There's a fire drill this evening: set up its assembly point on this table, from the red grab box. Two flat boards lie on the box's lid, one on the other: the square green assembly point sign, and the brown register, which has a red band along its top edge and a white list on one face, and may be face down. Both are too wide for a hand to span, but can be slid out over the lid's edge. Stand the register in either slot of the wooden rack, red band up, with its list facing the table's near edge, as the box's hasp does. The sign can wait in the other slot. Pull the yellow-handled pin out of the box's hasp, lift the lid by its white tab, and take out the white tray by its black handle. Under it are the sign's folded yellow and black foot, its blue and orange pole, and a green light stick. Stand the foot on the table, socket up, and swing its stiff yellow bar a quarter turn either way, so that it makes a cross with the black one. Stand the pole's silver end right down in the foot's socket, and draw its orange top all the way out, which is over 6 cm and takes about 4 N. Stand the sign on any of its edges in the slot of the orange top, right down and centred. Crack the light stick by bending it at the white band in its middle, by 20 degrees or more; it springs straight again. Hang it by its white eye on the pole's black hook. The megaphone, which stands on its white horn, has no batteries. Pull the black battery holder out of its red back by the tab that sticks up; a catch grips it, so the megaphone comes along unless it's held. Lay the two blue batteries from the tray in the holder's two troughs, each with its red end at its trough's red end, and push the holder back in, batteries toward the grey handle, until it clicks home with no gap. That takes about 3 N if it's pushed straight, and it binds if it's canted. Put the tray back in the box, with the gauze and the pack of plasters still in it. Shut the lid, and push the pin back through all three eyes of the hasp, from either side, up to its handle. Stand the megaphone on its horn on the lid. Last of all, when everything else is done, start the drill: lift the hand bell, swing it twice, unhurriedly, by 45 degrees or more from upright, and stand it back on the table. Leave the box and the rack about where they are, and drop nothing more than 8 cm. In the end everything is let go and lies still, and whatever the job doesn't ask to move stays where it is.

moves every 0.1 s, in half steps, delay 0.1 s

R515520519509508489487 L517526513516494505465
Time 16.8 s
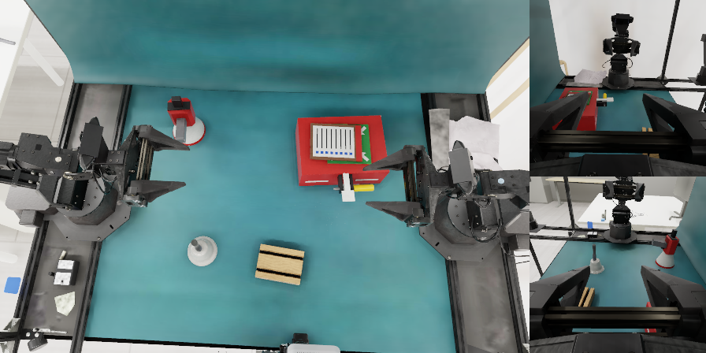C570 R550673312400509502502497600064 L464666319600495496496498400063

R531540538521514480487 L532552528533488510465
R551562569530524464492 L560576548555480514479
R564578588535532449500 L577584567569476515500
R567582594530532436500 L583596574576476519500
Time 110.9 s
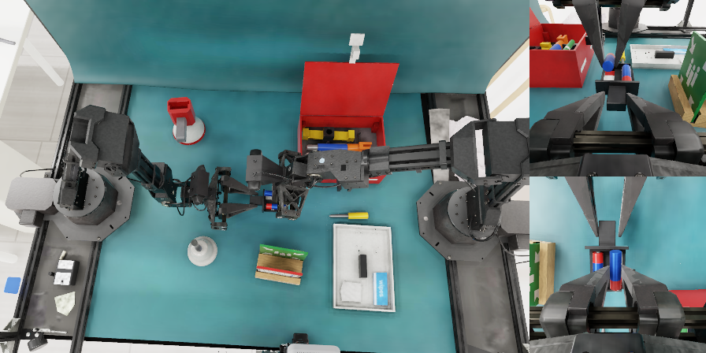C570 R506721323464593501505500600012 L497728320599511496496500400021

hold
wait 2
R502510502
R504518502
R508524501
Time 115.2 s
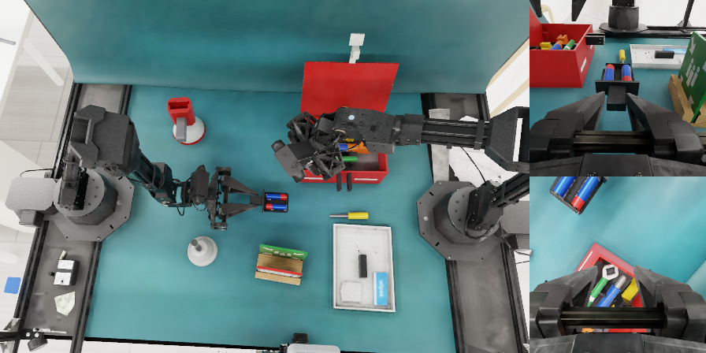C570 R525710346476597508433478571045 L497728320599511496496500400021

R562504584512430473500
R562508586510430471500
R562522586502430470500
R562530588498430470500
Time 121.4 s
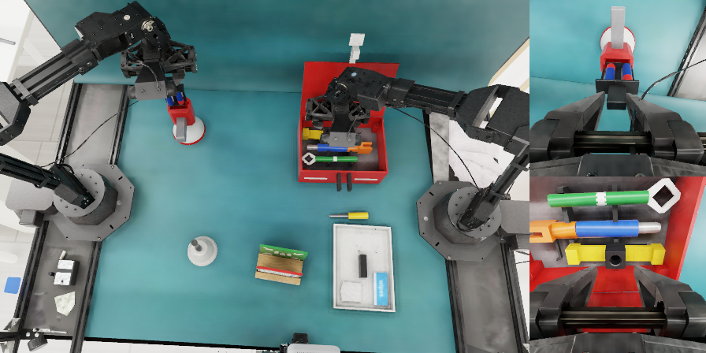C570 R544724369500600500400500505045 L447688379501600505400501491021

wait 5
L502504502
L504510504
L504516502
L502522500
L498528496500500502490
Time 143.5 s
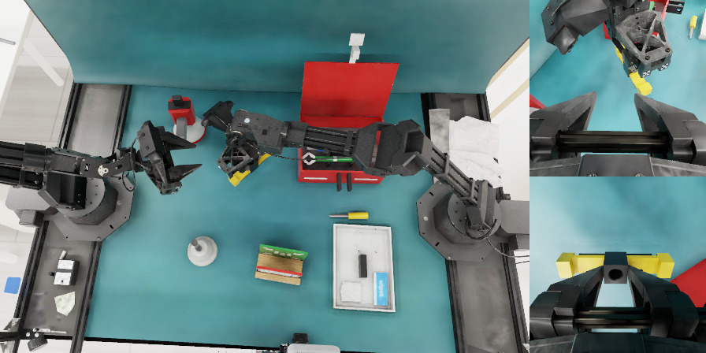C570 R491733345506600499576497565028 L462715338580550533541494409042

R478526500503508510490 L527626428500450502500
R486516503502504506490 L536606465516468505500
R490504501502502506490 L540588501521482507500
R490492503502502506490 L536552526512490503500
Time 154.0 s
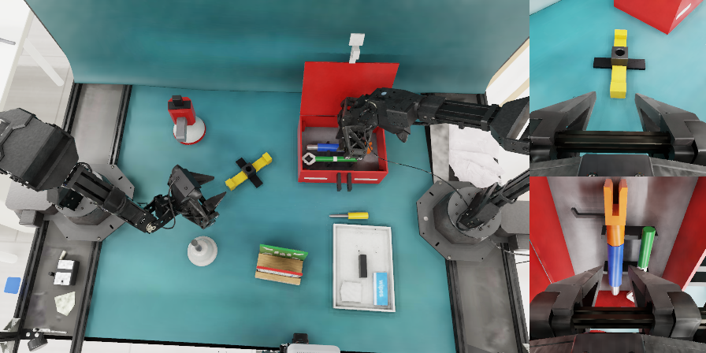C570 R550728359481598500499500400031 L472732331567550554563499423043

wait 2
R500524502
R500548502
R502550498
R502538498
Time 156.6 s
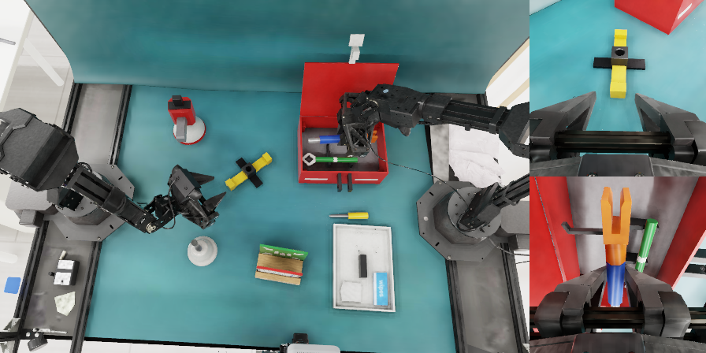C570 R547718358483598508514510402018 L472732331567550554563499423043

R427444491553438484490
R423448493555436486490
R421450496559438484490
R419452496561438484490
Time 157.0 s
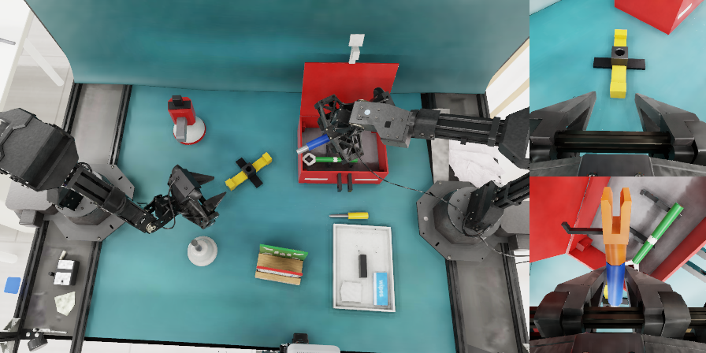C570 R536711356487594532552534422018 L472732331567550554563499423043

R415454494561440484490
R413456492563440484490
R413456492565442481490
R411458490567442481490
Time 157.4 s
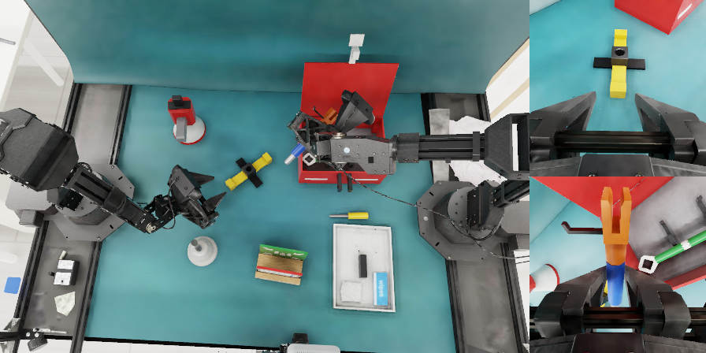C570 R524708353482580557580546462018 L472732331567550554563499423043

R409458488567444481490
R409460488569444481490
R407462487569446483490
R405464483571446483490
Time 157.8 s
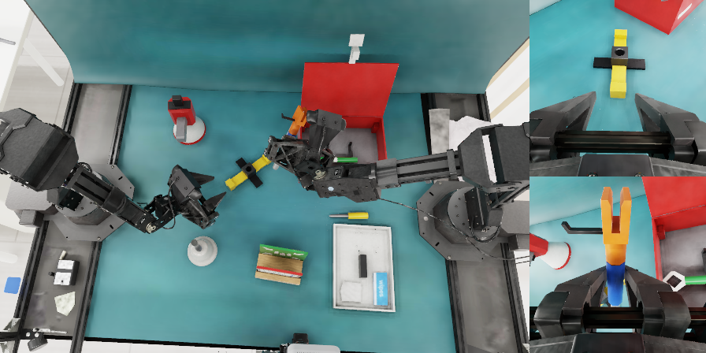C570 R509706351466554577592536515018 L472732331567550554563499423043

R402468481571448483490
R402470479571448483490
R402484477567450485490
R404498477563452488490
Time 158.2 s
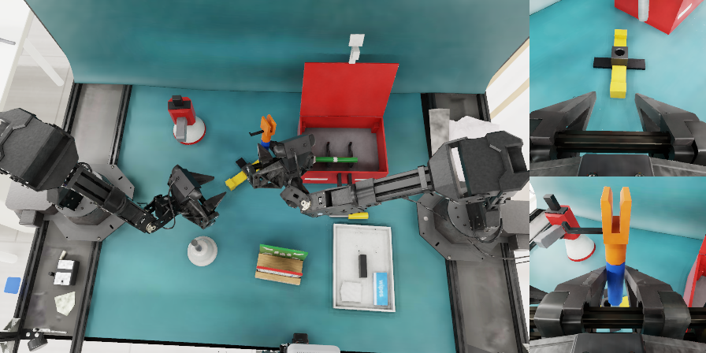C570 R496707348449532580586513549018 L472732331567550554563499423043

R439516486540470493490
R472524494518486499490
R486512501508496505490
R490502501505498508490
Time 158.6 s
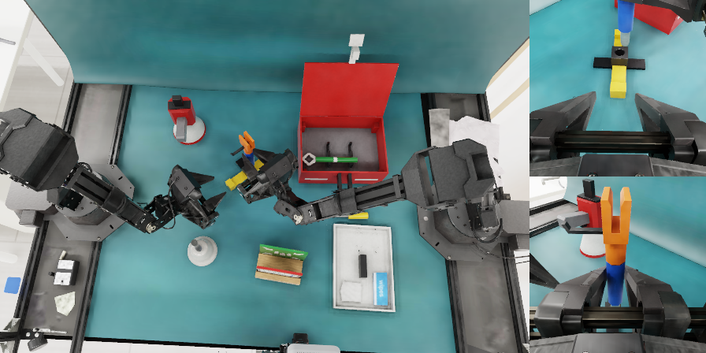C570 R490714346440523577579498562019 L472732331567550554563499423043

R492492501503500508490
R494482502503500508490
R494480502502500506490
R492478501503500508490
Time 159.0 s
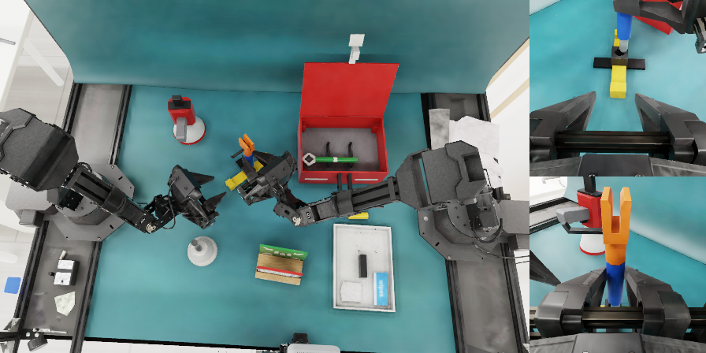C570 R490716346440523577579498562019 L472732331567550554563499423043

R494478502502500506490
R494478500501500508490
R494480500500500506490
R494480500
R496484500
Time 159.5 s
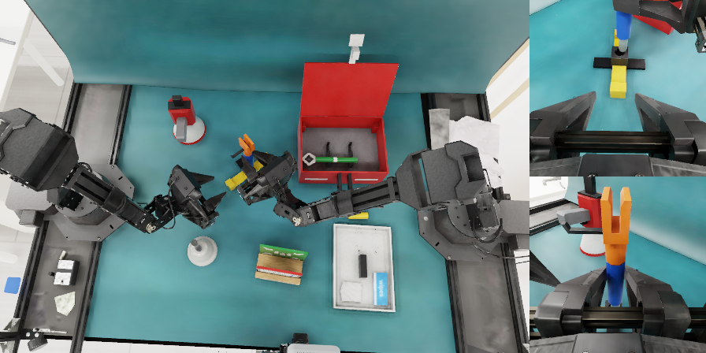C570 R489715346440522577579498562019 L472732331567550554563499423043

R496482500
R496486498
R498490500
R498492500
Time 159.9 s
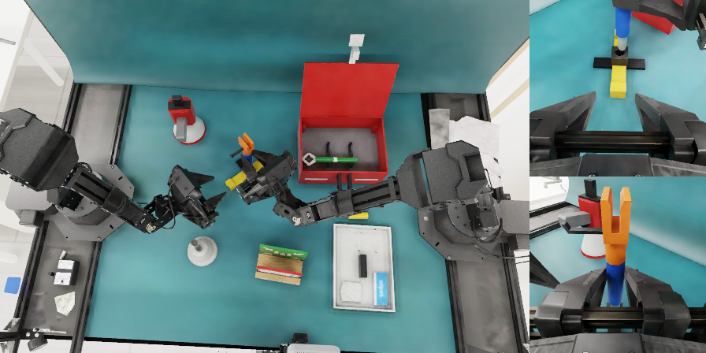C570 R489714346440521577579499562019 L472732331567550554563499423043

R498496500
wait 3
R500504504
R503510508
R500510506
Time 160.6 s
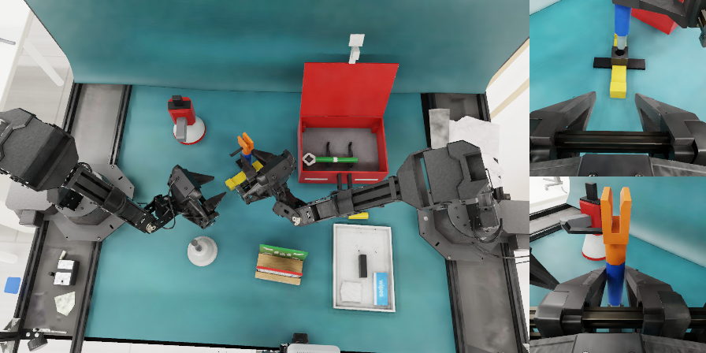C570 R489713347439520577578500562019 L472732331567550554563499423043

R502512504
R502512502
R502512500
R502514500
R502514502
R502512500
R502514500
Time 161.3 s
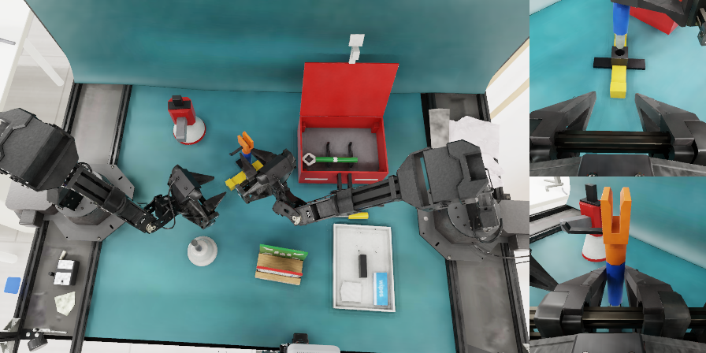C570 R489713347439520577578500562019 L472732331567550554563499423043

R502512502
R502512502
R502508500
R502504500
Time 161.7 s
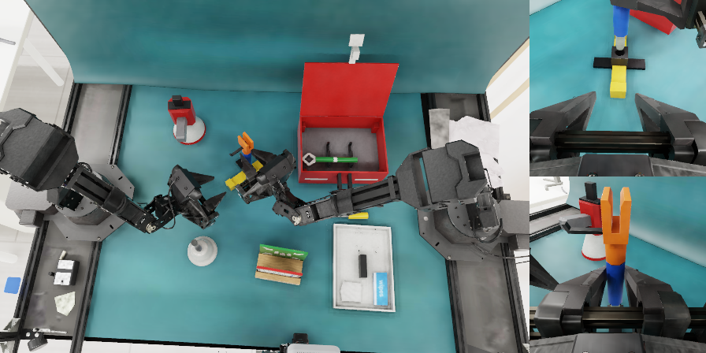C570 R489714347439520577579500562019 L472732331567550554563499423043

hold
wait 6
R500508500
R502514502
R500516500
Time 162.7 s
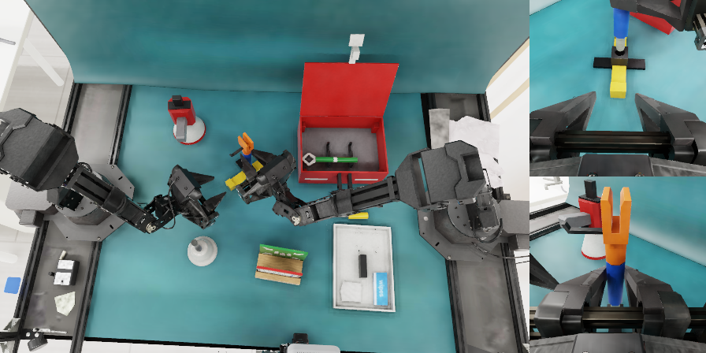C570 R489715347440521577579500562019 L472732331567550554563499423043

R500514500
R500512500
R500510500
R500504500
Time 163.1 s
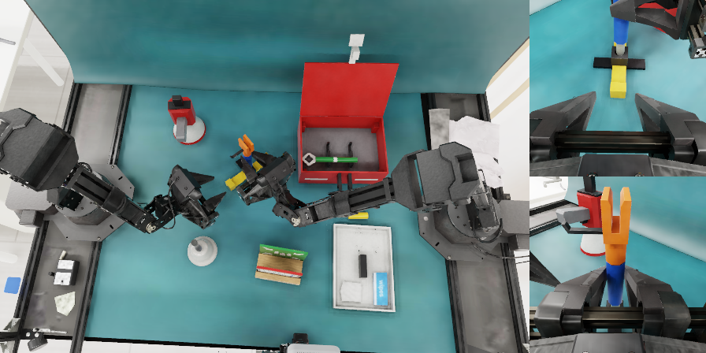C570 R489717347440521577579500562019 L472732331567550554563499423043

hold
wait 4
R496512500 L508470503502502498500
R492522499500500504490 L519442509504502496500
R494524500 L525402516503502492500
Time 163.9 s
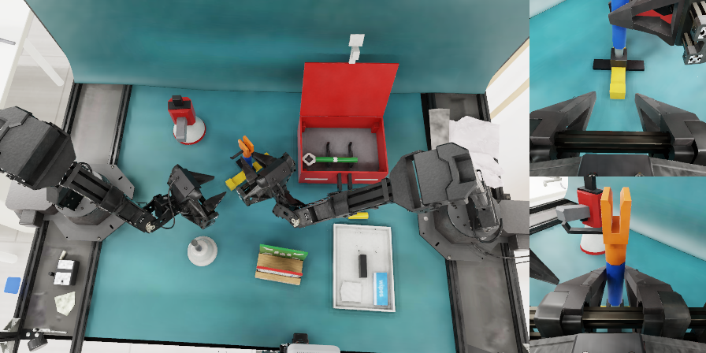C570 R489720347440521577579499562019 L473729331568550554561501421043

R494514500 L530376526501500488500
R494502500 L530360530501500486500
R492496499 L530358530503502486500
R496496500498500502490 L538410533503502492500
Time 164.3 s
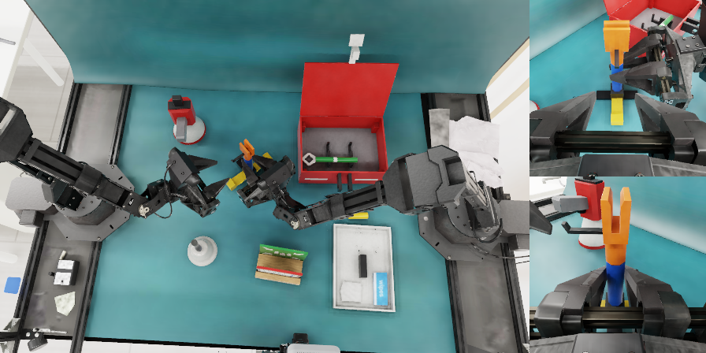C570 R489723347440520577579499562019 L477707335572544553559501419043

R500502500500500500490 L545464541502502498500
L540490533
L536492524500500496500
L525488508
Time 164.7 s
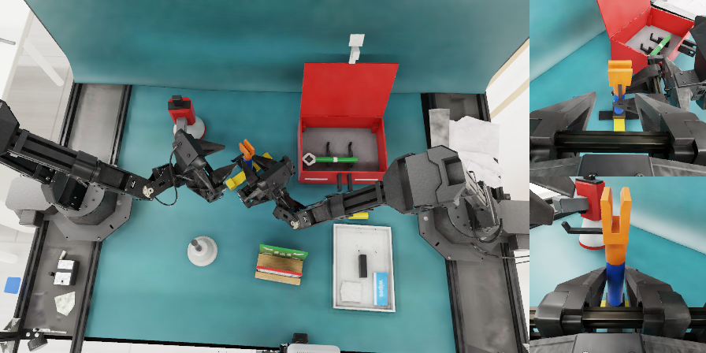C570 R489723347439520577579499562019 L482703340573544553558500419043

L516490505
L514490503
L512492505
L512490505
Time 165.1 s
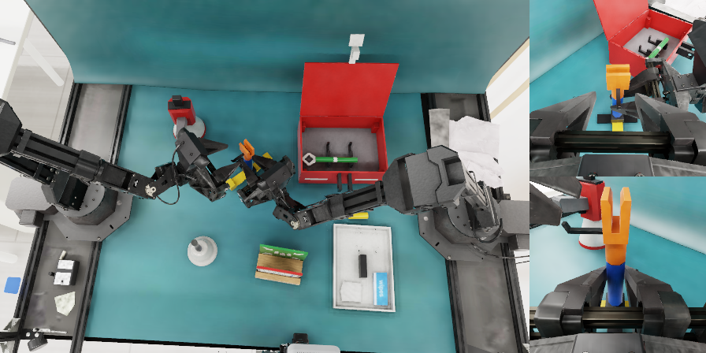C570 R489723347439520577579499562019 L483703340574543552558500418043

L510490505
L508494503
L504496502
hold
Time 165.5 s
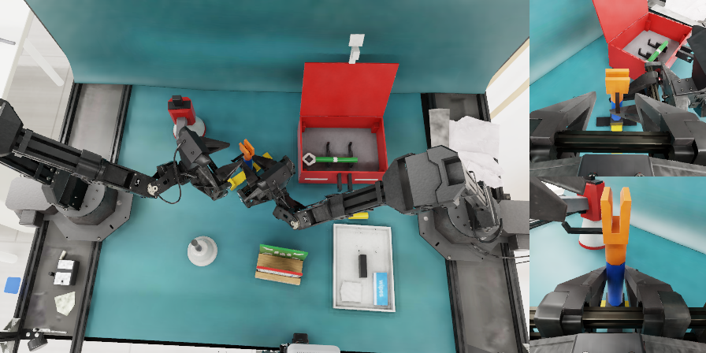C570 R489723347439520577579500562019 L484702341574542552558499419043

hold
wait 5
L513506511
L525514520
L534520526
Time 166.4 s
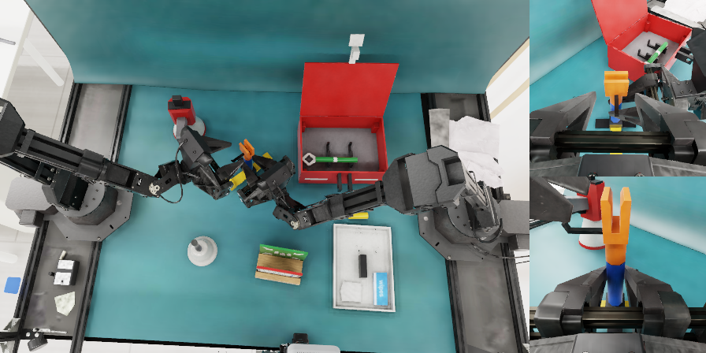C570 R489723347439520577579500562019 L486703342574542553558499419043

L536520526502500502500
L527516518
L521510513
L512504505
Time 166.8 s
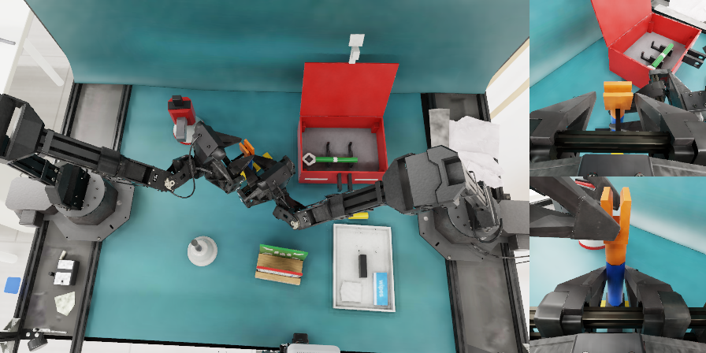C570 R489723347439520577579500562019 L491706346573543553559500419043

L506502502
hold
hold
L500498498500500498474
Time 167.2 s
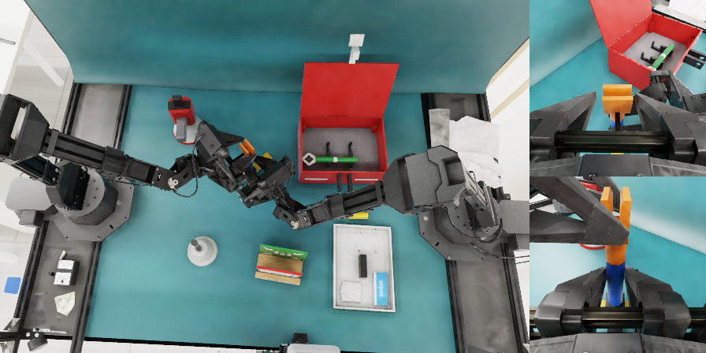C570 R489723347439520577579500562019 L492706347573543553558500419043

L500498498500500498474
L500498498500500500485
L500500498500500500486
L500500498500500500486
L500500498500500500486
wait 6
L500476500
L498456500500498496490
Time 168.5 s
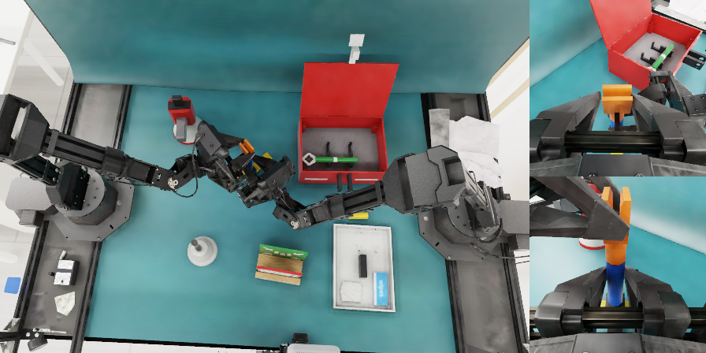C570 R489723347439520577578500562019 L492706346573543553559500419032

L498442500
R504504500 L500438500
L502438500
R504502502 L502438502
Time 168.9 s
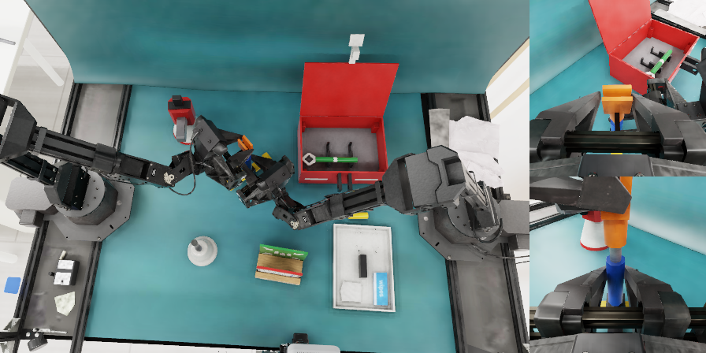C570 R488723347439519577578500562019 L491698346573543554559500419032

L502438500
L502436500498502496490
L502446500
L502456500
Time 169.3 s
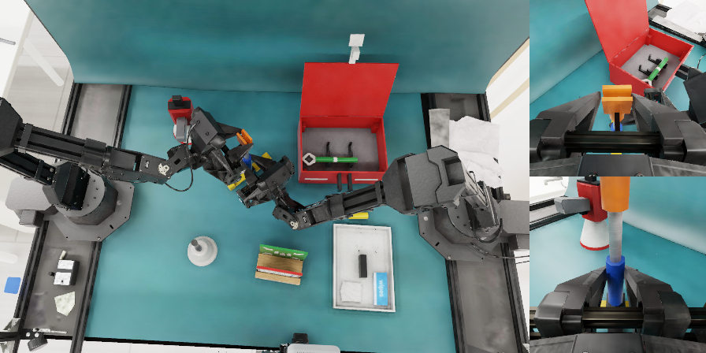C570 R488723347439520577578500562019 L491691346573543553559500419032

L502468500
L502470502502502494490
L506480502502502496490
L506492502
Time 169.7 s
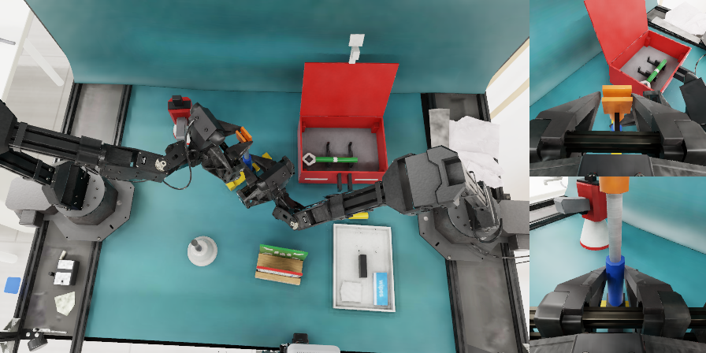C570 R488723347439520577578500562019 L491690346573544553559500419032

L506492502
L508490501
L504492502
L504492502
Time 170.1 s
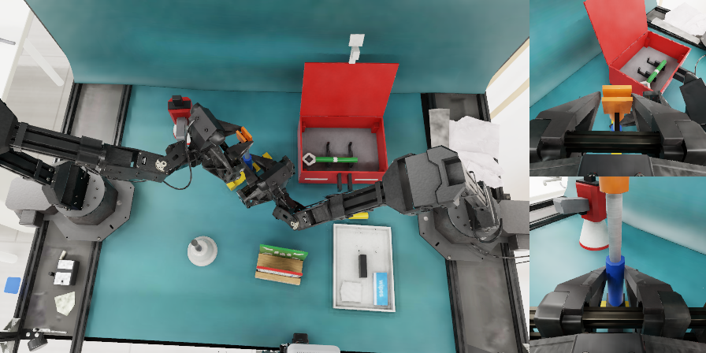C570 R489723347439519577579500562019 L491690346573543553559500419032

L506490502
L506490502
L504492502
L504492500
L504494500
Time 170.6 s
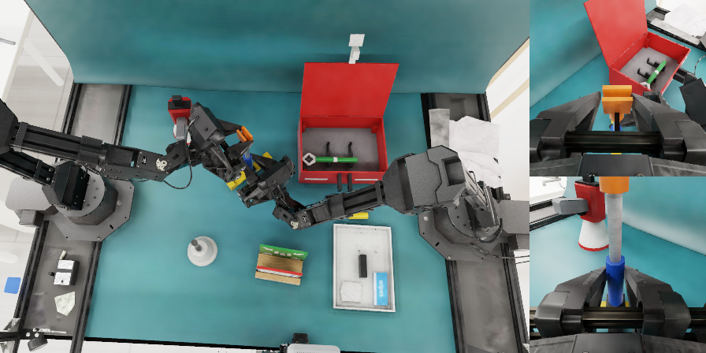C570 R489723347440519577579500561019 L491690346573543553559500419032

L502492500
L502494498
L502496498
L502496498
R498502496 L502496498
R498502496 L502496498
R498500496 L502496498
L502496500
R498502496
R498500496498498498516 L500498500500500502515
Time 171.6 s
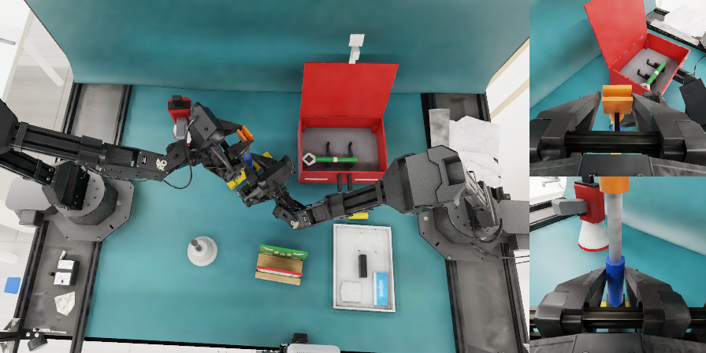C570 R489722347440519578579500561019 L492689347574543553558500419032

R498502496498498498516 L500496500500500500515
R516484475500500502512 L498504498500500502511
R535464449502502506500 L494520500498498506500
R561444454511510481500 L494520500498498506500
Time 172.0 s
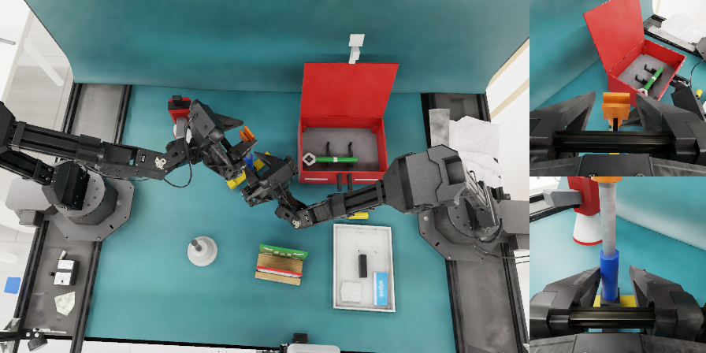C570 R493724346442522579581499559034 L492686347575540553558499419046

R574430465517516457500 L494520500498500506500
R577432487512520439500 L496516500
R576440503503524434500 L496514500
R577456507493520430500 L496510500
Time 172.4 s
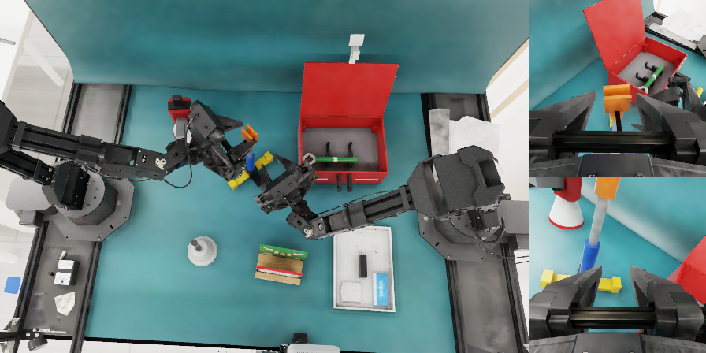C570 R508716344462533586579462549034 L492688346574542553558499419046

R575460509485516429500 L498506500
R573466509471508432500 L471490482
R571470511463506434500 L443478466
R569474511456500441500 L453460425503506492487
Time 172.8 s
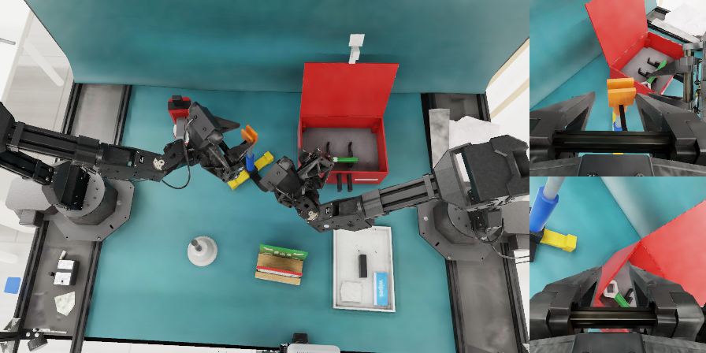C570 R523713346490557581554434553034 L488687344573543553558501419046

R567478509450496445500 L471458400509510487487
R563482510442490452500 L528476380515518479492
R563486510437486458500 L575490374518522473500
R565496507431482467500 L596502415516518475500
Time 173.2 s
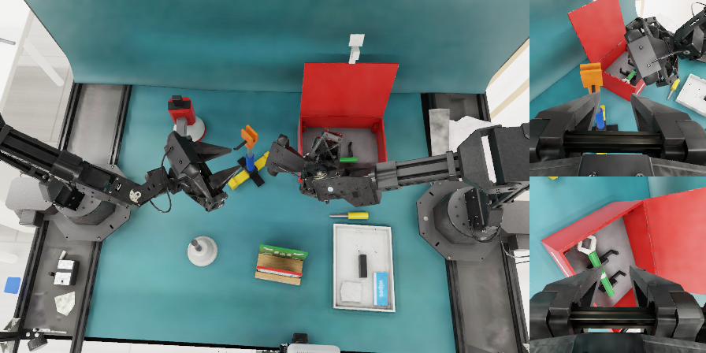C570 R538713348514581557524442578034 L490684324582532548551501414033

R567502507428480471500 L597500451511516479500
R565508507425478483500 L571496489505508488500
R563514506421480492500 L549494509501502492500
R542538503440486498500 L525490514500498494500
